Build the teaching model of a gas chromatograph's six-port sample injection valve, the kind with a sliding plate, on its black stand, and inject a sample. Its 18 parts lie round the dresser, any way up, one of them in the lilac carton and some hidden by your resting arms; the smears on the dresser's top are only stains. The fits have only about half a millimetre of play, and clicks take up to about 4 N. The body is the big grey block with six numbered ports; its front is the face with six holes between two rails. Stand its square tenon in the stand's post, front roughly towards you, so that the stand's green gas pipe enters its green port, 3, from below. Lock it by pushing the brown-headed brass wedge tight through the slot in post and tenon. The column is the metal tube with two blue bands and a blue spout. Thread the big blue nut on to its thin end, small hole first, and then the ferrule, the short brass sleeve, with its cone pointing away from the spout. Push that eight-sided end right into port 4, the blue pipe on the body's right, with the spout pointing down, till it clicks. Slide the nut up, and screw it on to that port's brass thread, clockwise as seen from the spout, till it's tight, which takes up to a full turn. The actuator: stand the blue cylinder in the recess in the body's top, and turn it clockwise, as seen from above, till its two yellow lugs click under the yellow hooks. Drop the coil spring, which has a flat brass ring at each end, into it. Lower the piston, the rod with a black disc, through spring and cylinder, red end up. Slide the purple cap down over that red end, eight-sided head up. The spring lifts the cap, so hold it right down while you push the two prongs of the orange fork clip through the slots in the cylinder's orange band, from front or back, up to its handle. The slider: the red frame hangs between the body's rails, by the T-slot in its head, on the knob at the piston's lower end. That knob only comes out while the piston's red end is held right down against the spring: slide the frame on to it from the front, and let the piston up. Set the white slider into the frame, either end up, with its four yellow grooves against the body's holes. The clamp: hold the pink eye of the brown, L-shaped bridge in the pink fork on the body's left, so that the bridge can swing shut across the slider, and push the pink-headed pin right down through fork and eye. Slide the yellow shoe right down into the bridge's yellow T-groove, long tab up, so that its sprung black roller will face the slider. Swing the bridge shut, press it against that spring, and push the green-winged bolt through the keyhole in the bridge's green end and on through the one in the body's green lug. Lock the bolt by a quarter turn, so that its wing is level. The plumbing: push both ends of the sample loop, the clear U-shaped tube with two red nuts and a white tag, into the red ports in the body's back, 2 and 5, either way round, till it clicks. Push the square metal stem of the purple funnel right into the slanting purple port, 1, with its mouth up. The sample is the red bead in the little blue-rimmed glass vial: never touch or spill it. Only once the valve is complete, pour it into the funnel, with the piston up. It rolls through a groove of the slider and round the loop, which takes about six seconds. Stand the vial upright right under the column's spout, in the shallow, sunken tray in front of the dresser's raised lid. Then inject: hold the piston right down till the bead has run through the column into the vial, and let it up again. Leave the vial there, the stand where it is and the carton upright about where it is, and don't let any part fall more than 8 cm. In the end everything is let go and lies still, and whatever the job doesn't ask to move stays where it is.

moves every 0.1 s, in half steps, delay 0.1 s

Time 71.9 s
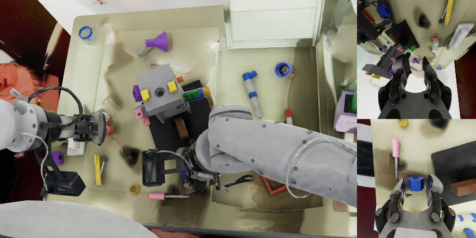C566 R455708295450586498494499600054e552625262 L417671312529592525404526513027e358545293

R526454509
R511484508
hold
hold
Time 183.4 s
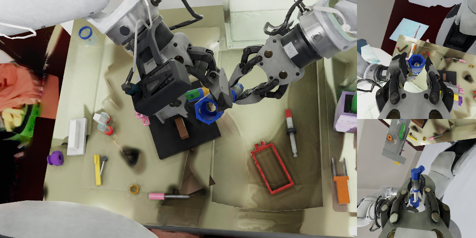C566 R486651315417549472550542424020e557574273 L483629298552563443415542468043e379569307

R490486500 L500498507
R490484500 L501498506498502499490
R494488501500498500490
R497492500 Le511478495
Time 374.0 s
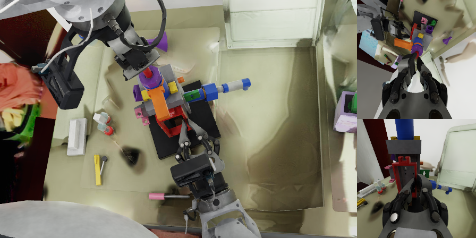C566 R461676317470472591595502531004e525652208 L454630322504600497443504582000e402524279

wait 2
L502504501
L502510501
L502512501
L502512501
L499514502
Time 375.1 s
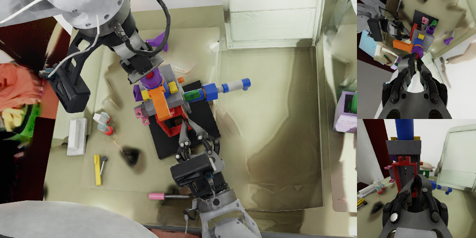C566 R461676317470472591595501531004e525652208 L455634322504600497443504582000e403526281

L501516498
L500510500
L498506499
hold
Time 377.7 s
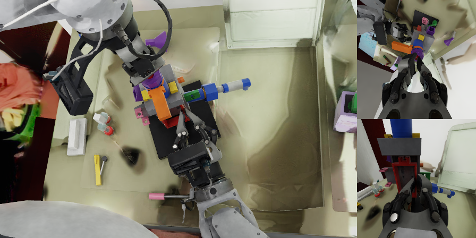C566 R460676322470473592595502531004e524653211 L455636322504600497443505582000e402527282

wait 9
R498500506
R497498510
R496498512
R497498508
hold
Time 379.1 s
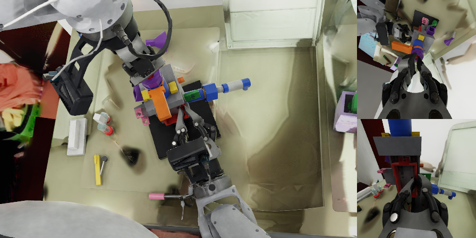C566 R460676323471473592595502531004e523653212 L455636322504600497443505582000e402527282

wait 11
R500500500500500500514
R500500500500500500512
R501500498500500500508
hold
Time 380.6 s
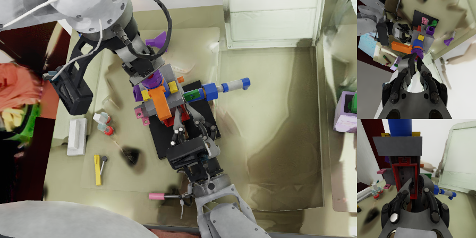C566 R459676324470473592595502531014e523654212 L455636322504600498443504582000e402527282

hold
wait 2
R500500500
R504504488
R509506477
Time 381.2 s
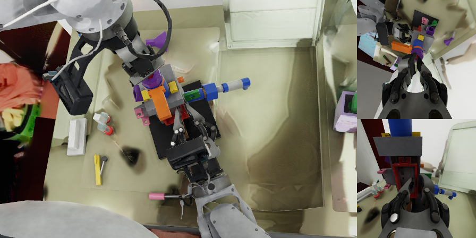C566 R459676323470473592595502531014e523653212 L455636322504600498443504582000e402527282

R509510474
R508508479
R507504483
R506504485
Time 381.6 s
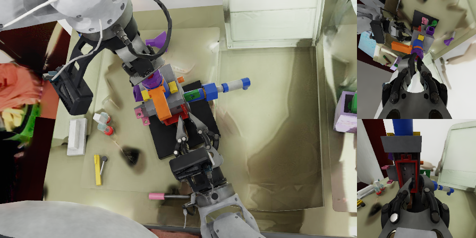C566 R461677319470473592595502531014e524653209 L455636322504600498443504582000e402527282

R507504487
R507506487
R507504487
R503502492
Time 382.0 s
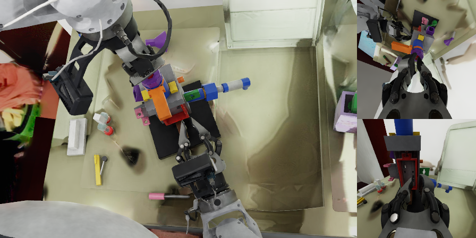C566 R462678316470473592595502531014e525652208 L455636322504600498443504582000e402527282

hold
hold
hold
L500494500
L500486500
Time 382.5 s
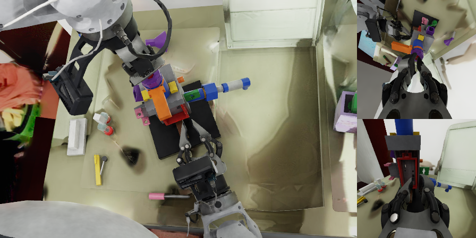C566 R462678316470473592595502531014e525652207 L455636322504600497443504582000e402527282

L502480501
L503480502
L502482501
L502482501
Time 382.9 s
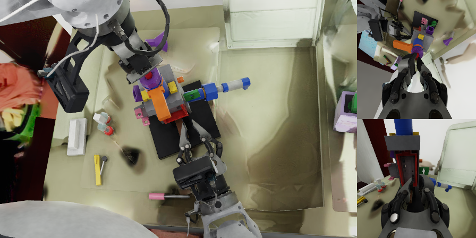C566 R462678316470473592595502531014e525652207 L454633322504600497443504582000e401526281

L502468501
L503454502
L506464505
L505484504
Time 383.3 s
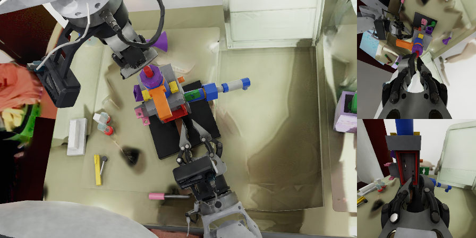C566 R462678316470473592595502531014e525652207 L454628321503600497443504582000e400524280

L502496501
L502496501
L502496501
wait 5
L479516488506496502539
L456530476514492505539
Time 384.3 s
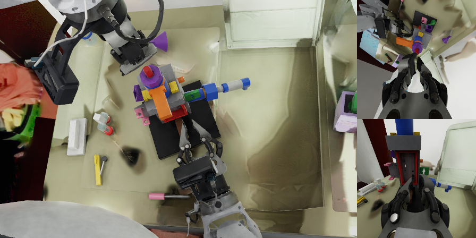C566 R462678316470473592595502531014e525652207 L454627322504600498442504582005e399523278

L439540465517490507530
L459524478511494505511
L460528483505492504500
L453540490506486502500
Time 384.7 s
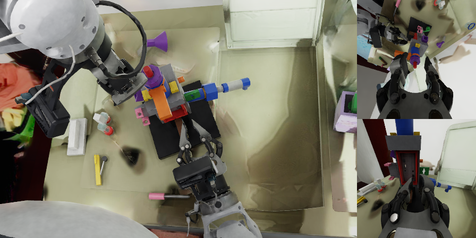C566 R462678316470473592595502531014e525652207 L446632317501600508438495578039e397520274

L440550481505482504500
L461532486503488502500
L461534492499488502500e480508518
L454544499498482499500e476514527
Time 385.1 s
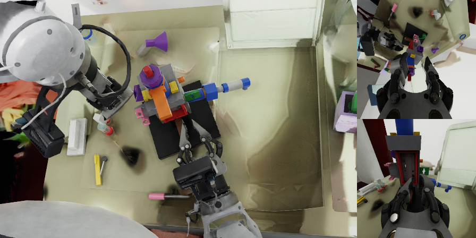C566 R462678316470473592595502531014e525652207 L437640315499599511430492571039e395519274

L444556492497480498500
L461536492498488499500
L462538495497486500500
L456548500498480499500
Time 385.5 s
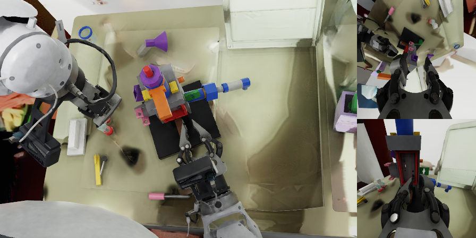C566 R462678316470473592595502531014e525652207 L429648315500599510423493563039e391522279

L444558496496478499500
L462536495496486499500
L462536495496486499500
L454546499497480498500
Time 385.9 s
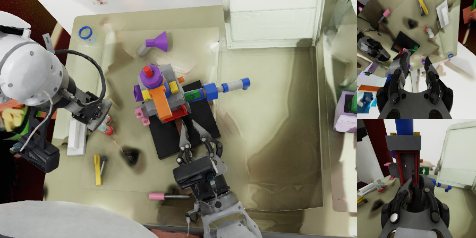C566 R462678316470473592595502531014e525652207 L421656315500600509415495553039e388526284

L442558495496476499500
L462538495497486500500e474526526
L462538495497486500500e471526523
L457548498497482498500
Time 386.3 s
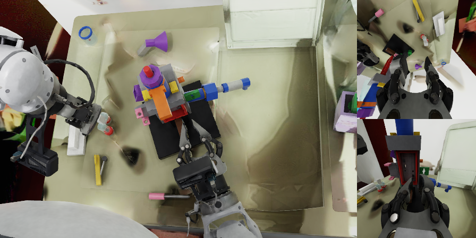C566 R462678316470473592595502531014e525652207 L413665315500600508409497542039e384531289

L444556496495478496500
L465536497497486498500
L464536499498484499500
L456546503498480499500
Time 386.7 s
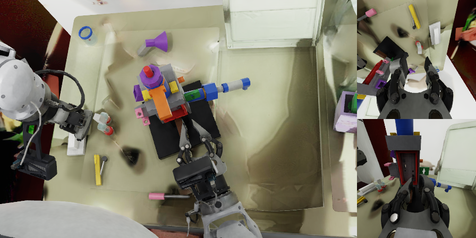C566 R462678316470473592595502531014e525652207 L405673315502600506405500531039e378537294

L445556497496478499500
L465538497497486498500
L466538500497486498500
L456548506497482500500
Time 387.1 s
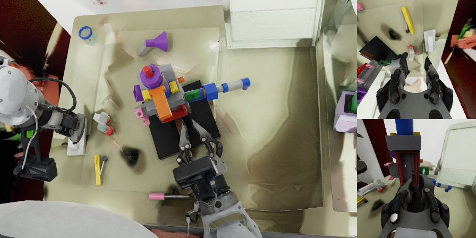C566 R462678316470473592595502531014e525652207 L397681316503600505402502519039e374544297

L449554502497480500500
L467538498497486500500
L476532502496490502500
L481532509496492502500
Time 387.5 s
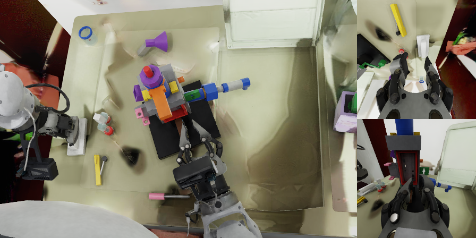C566 R462678316470473592595502531014e525652207 L390690317503600503400503508039e370550300

L481532509496492502500
L484526505498494503500
L488522503
L490518503499496502500e491520506
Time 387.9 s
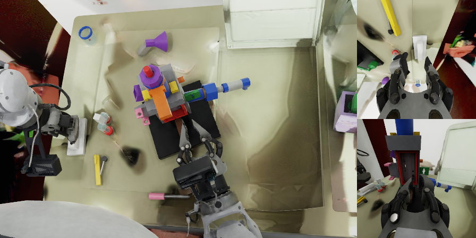C566 R462678316470473592595502531014e525652207 L387695319501600502400501503039e370555302

L492516504e490518503
L492514504497496500500
L492514501
L492514504499498502500
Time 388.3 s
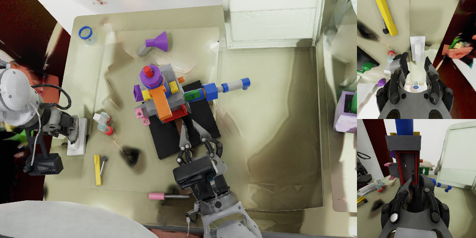C566 R462678316470473592595502531014e525652207 L385698320501600501400501500039e369558303

L496510499
L498504499
hold
hold
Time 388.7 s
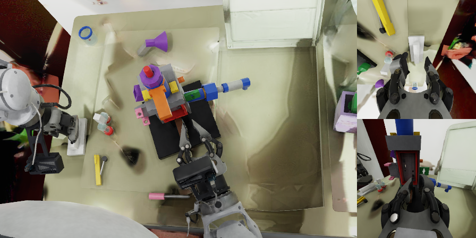C566 R462678316470473592595502531014e525652207 L385699320500600500400500499039e369560304

L501516498
L501526498
L500528497
L498516499
L500514500
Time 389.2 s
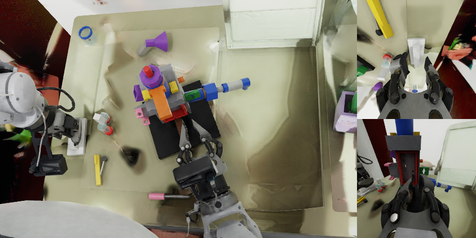C566 R462678316470473592595502531014e525652207 L385703320500600500400500499039e369563305

L500516500
L501518498
L501516498
L500516500
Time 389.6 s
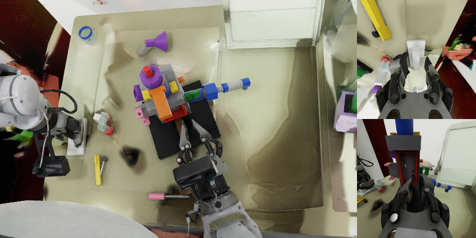C566 R462678316470473592595502531014e525652207 L385706320500600500400500499039e370566305

L500514500
L501508498
hold
hold
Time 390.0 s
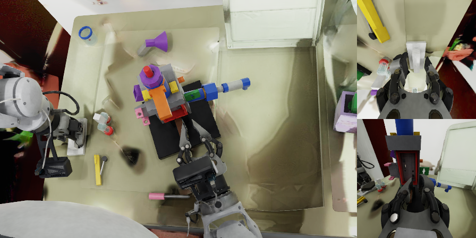C566 R462678316470473592595502531014e525652207 L385708320500600500400500499039e370568306

hold
L500502500500500503461
L500502500499500502461
L500500500500500500474
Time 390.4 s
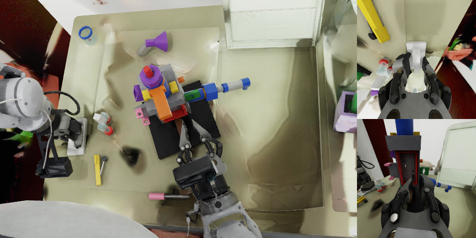C566 R462678316470473592595502531014e525652207 L385708320500600500400500499022e370568306

L500500500500500500484
L498500499500500500484
L498500499500500500484
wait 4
R518494488 L506472492500496500490
R537486480502498501500 L512442487500492500490
